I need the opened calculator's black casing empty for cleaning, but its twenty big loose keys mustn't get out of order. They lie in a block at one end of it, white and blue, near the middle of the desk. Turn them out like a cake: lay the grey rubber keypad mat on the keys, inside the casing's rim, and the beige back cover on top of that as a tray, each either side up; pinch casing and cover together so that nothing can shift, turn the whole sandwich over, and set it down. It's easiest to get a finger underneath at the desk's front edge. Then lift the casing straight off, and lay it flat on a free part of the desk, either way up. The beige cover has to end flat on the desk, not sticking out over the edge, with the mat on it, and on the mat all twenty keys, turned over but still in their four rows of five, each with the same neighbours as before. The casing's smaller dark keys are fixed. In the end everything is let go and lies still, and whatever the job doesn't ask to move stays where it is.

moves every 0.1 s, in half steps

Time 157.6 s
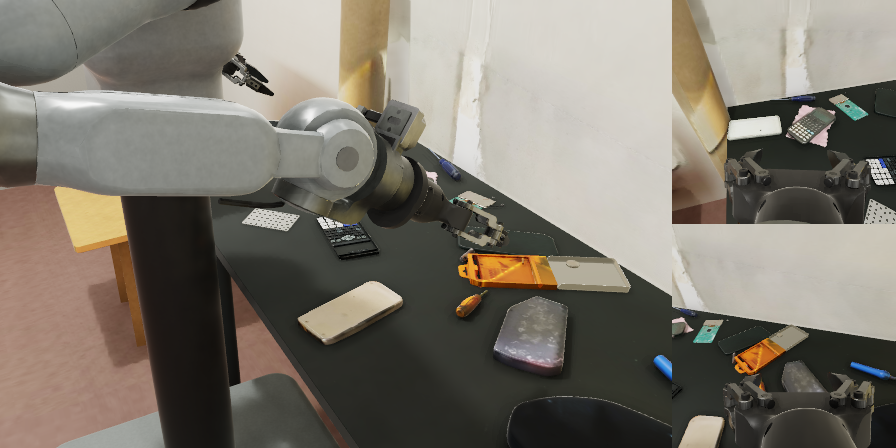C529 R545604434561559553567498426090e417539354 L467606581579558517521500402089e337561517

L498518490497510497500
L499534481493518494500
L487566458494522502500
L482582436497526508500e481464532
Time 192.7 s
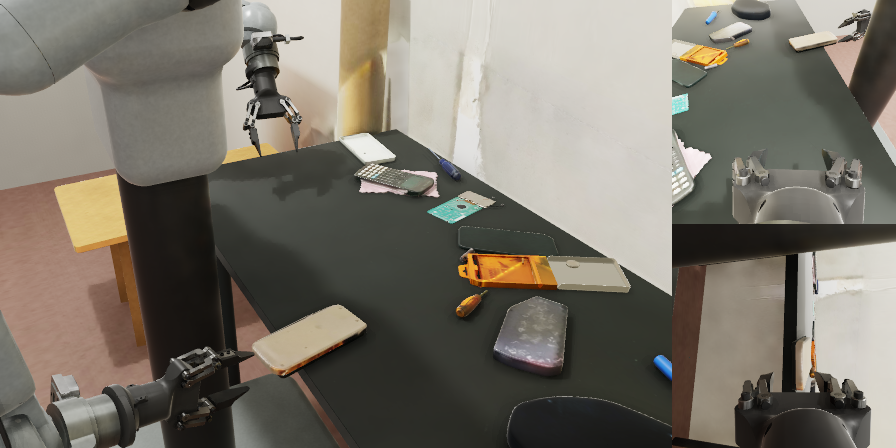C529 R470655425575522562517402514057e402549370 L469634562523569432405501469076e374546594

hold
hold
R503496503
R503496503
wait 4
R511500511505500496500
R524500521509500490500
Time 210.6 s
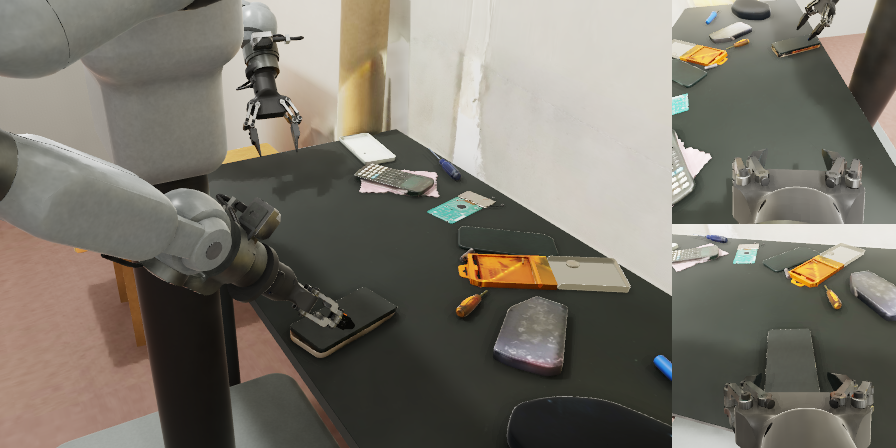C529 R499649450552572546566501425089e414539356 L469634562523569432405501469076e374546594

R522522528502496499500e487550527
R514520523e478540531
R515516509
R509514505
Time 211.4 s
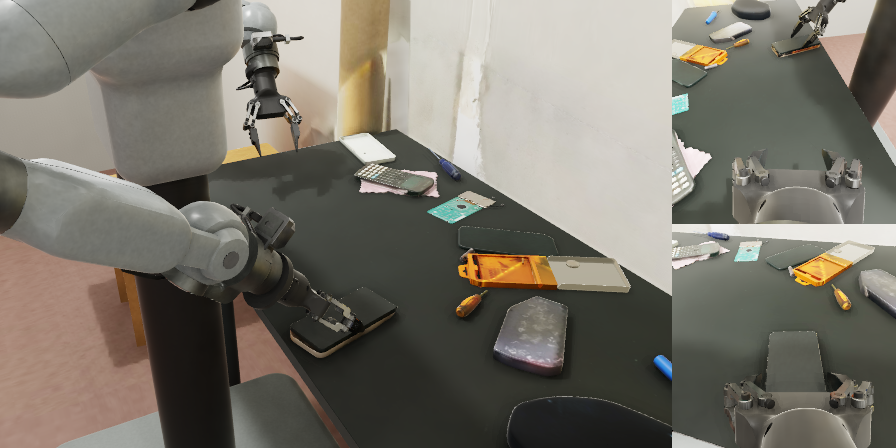C529 R503654454551571548567501426089e410548362 L469634562523569432405501469076e374546594

hold
hold
hold
R500500500500500500481
R500500500500500500481
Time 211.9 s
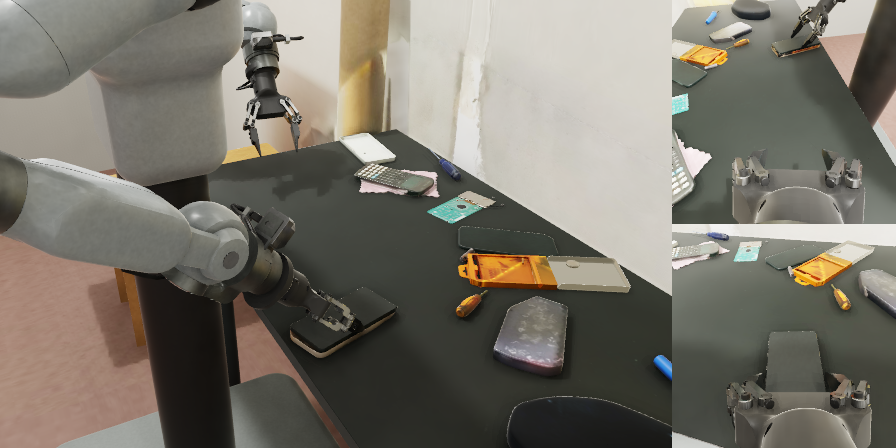C529 R503654454552571547567501426081e410548362 L469634562523569432405501469076e374546594

R500500500500500500487
R500500500500500500494
R500500500500500500494
R500500500500500500494
R500500500500500500504
R500498500
hold
Re481500517
R500496500e477500518
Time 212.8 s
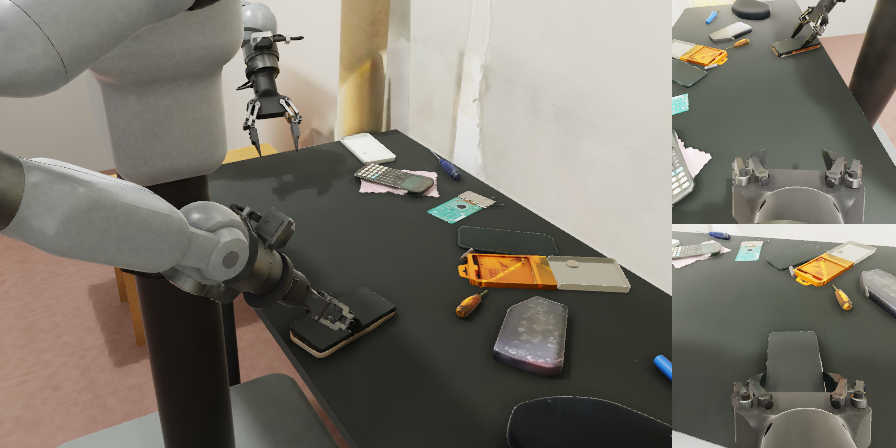C529 R503654454551571548567501426077e409548363 L469634562523569432405501469076e374546594

R502496499
R500496500
R498496501
R500492500
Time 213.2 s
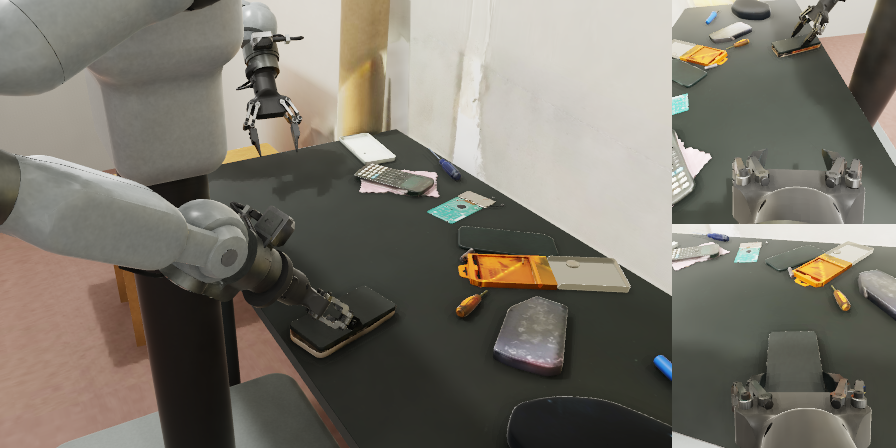C529 R503653454551571548567501426077e408547364 L469634562523569432405501469076e374546594

R500490500
R511480489
R519470477
R540478455
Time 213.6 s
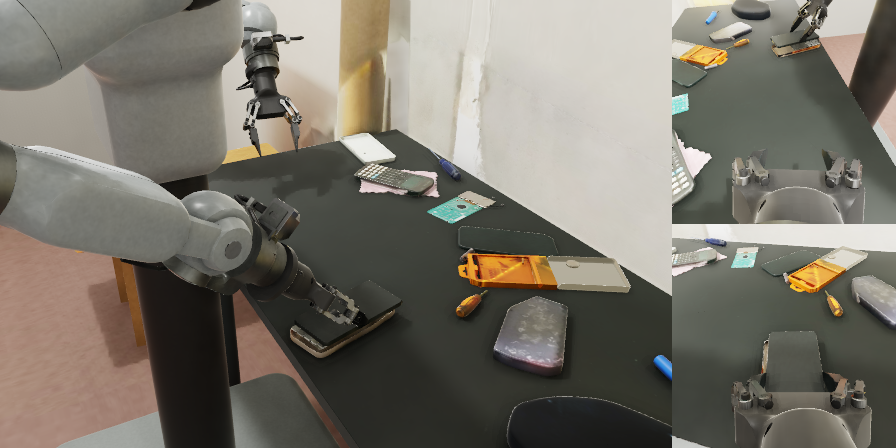C529 R505649451551571548566502425077e409545362 L469634562523569432405501469076e374546594

R555492439
R565500426
R563500427
R550510443
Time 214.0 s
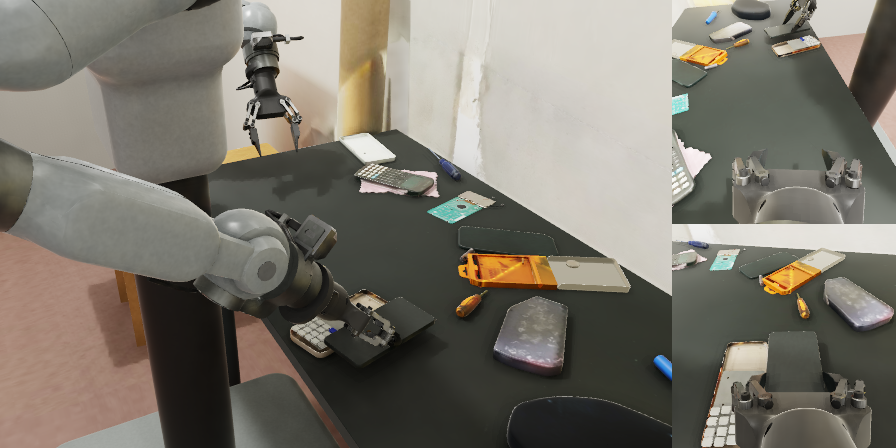C529 R517649438551571548566502425077e414544358 L469634562523569432405501469076e374546594

R535520460e530506483
R518522482e523510488
R509522490
R502512499
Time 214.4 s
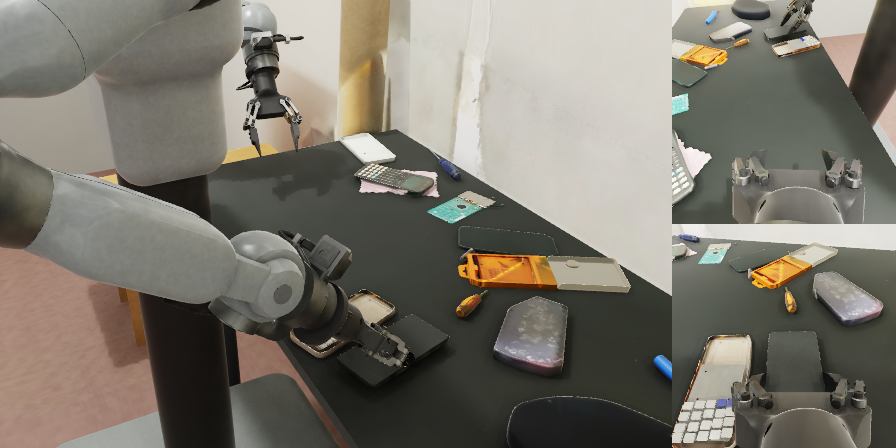C529 R520653434551572547567501426077e418545356 L469634562523569432405501469076e374546594

R500504500
hold
hold
hold
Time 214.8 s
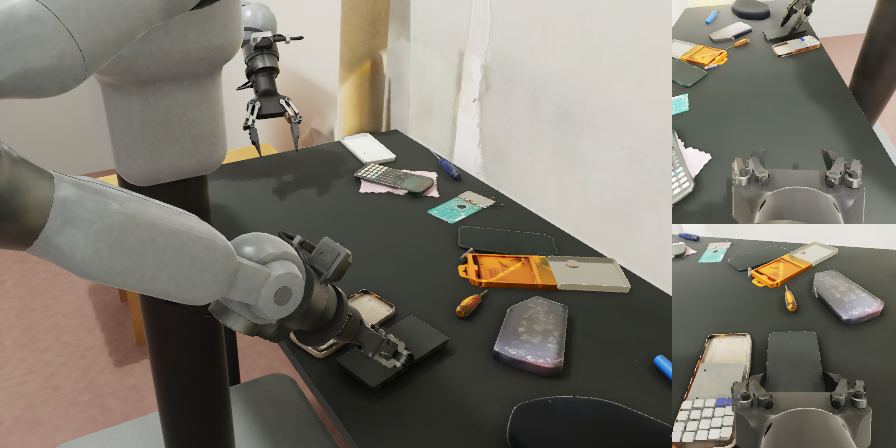C529 R520654434551572547567501426077e418545356 L469634562523569432405501469076e374546594

R500504500
R500506500
R500512500
R499514503
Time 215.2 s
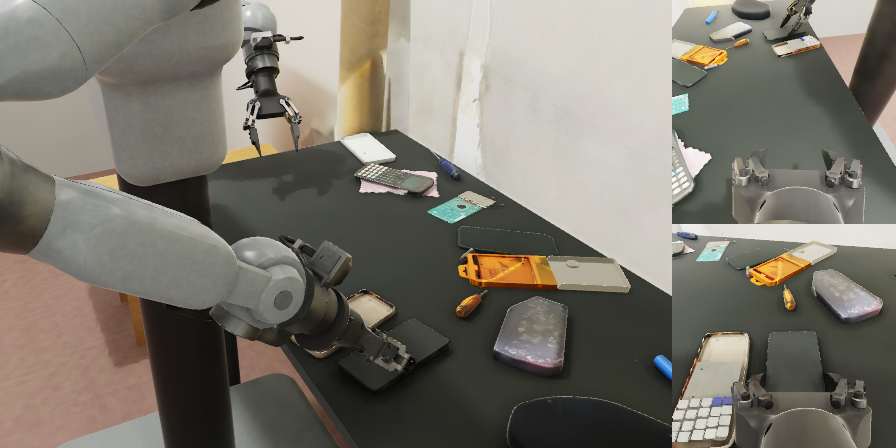C529 R521655434552571547567501425077e418546356 L469634562523569432405501469076e374546594

R497514503
R497510503
R497506503
hold
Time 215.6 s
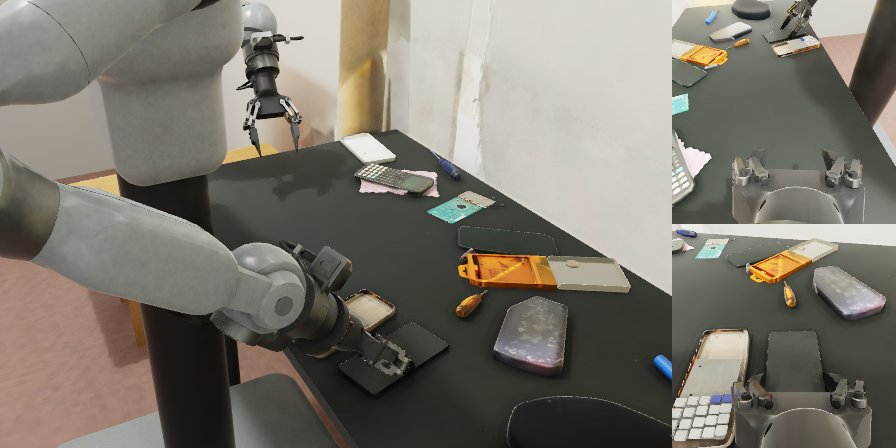C529 R520657434552571547567501426077e418548356 L469634562523569432405501469076e374546594

hold
hold
hold
R498500501500500500514
R498500501500500500513
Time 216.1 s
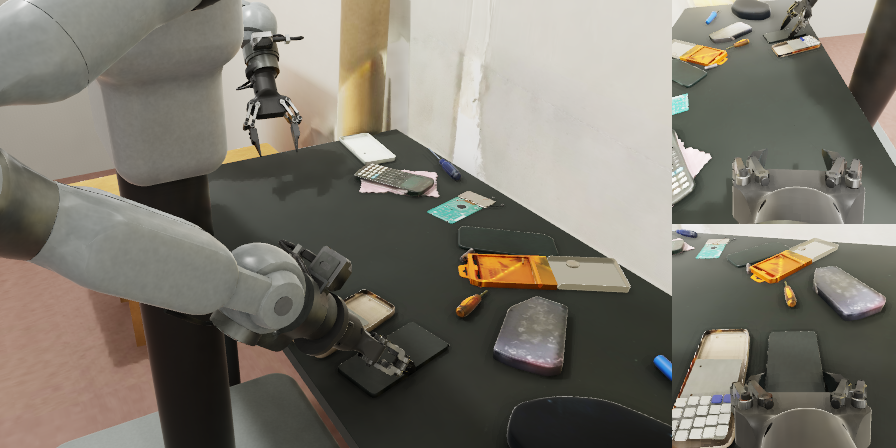C529 R520657434552571547567501426083e418548357 L469634562523569432405501469076e374546594

R500500500500500500510
hold
hold
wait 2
R499490498
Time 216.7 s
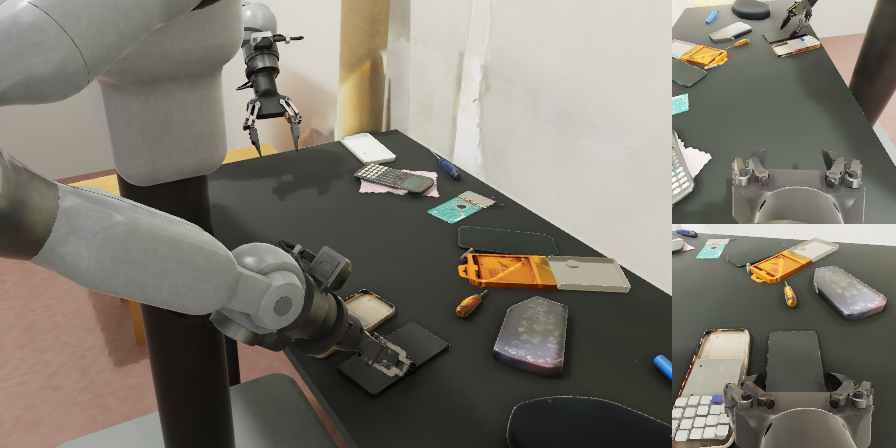C529 R520656434552571547567501426089e418547356 L469634562523569432405501469076e374546594

R497480499
R476470478
R454464456
R433468437
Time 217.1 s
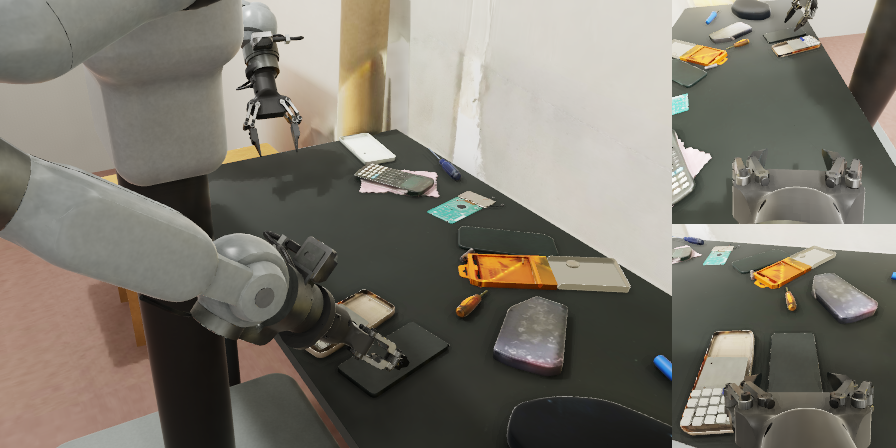C529 R515650430552570548567501426089e414537356 L469634562523569432405501469076e374546594

R423468428e477384490
R424472430e484388493
R430476434
R446482448
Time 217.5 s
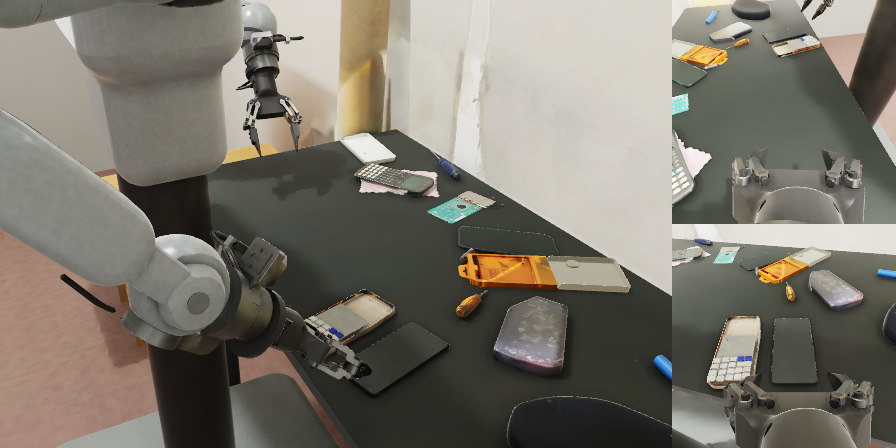C529 R502643418552570548567501426089e410518355 L469634562523569432405501469076e374546594

R459488458
R473492472
R483494479
R491498489
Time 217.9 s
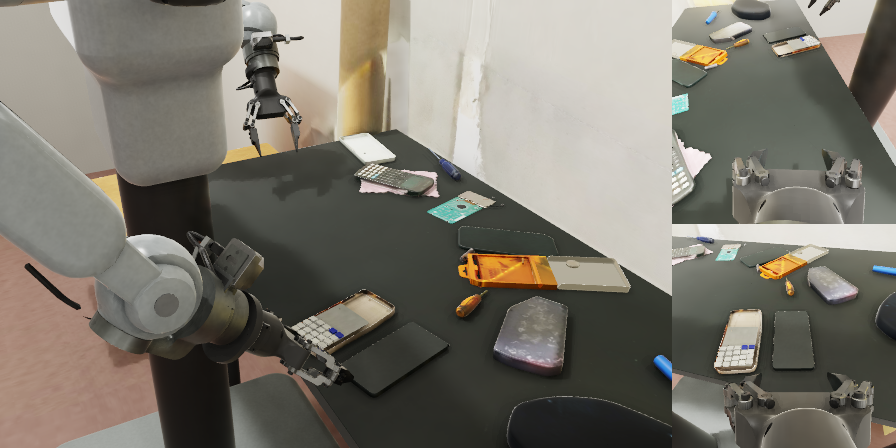C529 R497642414552571548567501426089e409512357 L469634562523569432405501469076e374546594

R497500493e507492495
Re508494494
hold
hold
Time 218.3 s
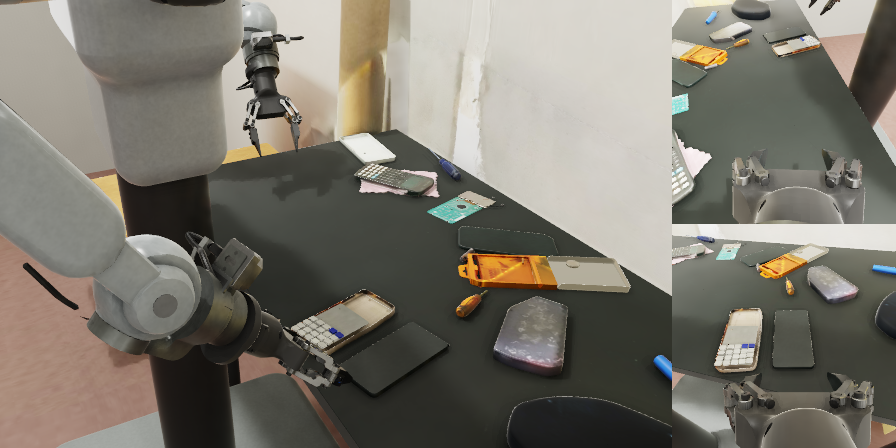C529 R497642413552571548567501426089e409511356 L469634562523569432405501469076e374546594

hold
hold
hold
hold
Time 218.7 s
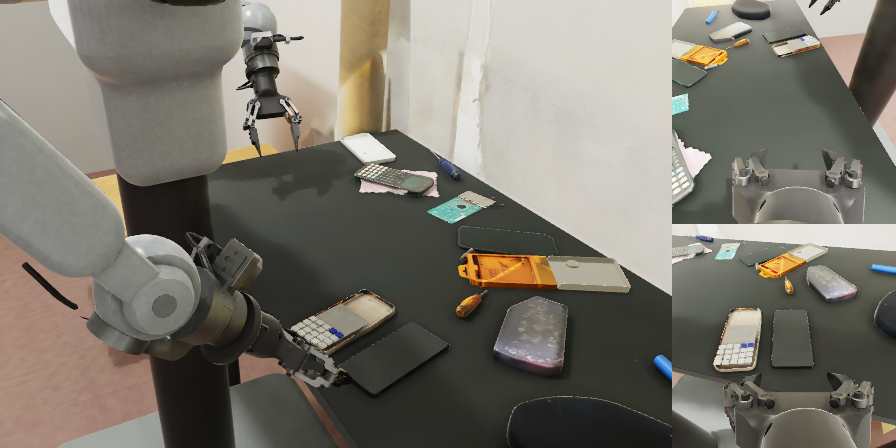C529 R497642413552571547567501426089e409511356 L469634562523569432405501469076e374546594

hold
hold
hold
hold
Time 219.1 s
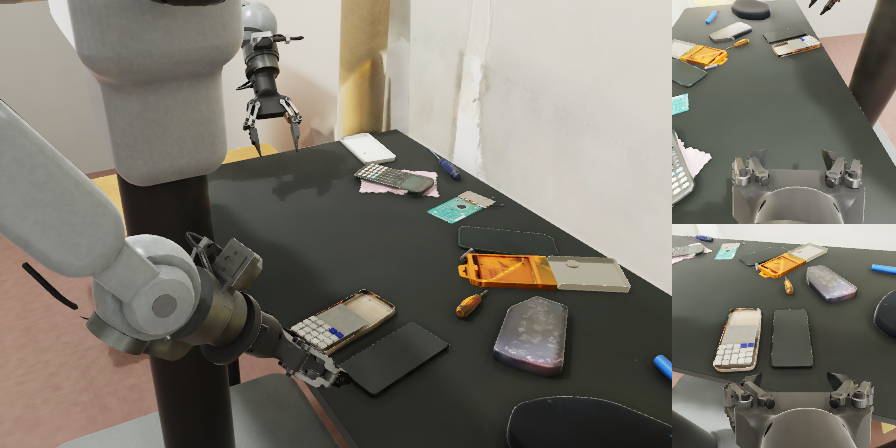C529 R497642413552571547567501426089e409511356 L469634562523569432405501469076e374546594

hold
hold
hold
hold
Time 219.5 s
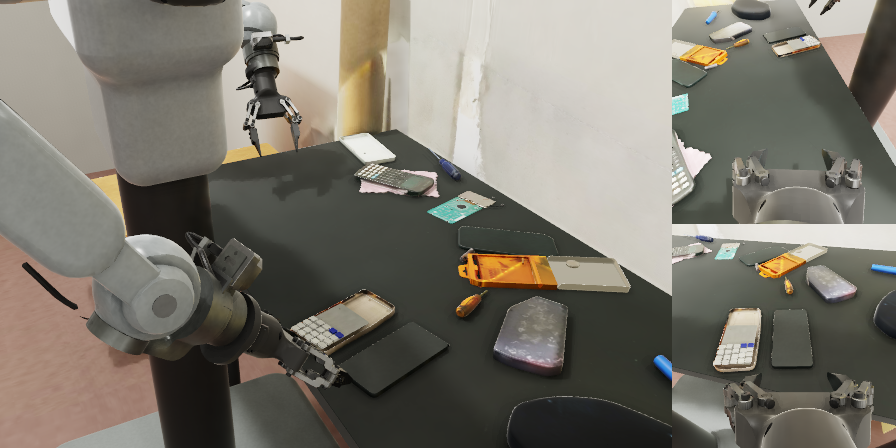C529 R497642413552571547567501426089e409511356 L469634562523569432405501469076e374546594

hold
hold
hold
hold
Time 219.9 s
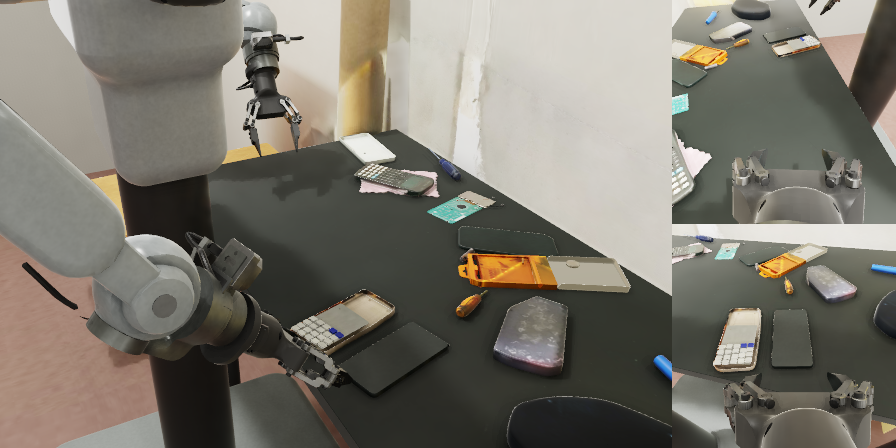C529 R497642413552571547567501426089e409511356 L469634562523569432405501469076e374546594

done
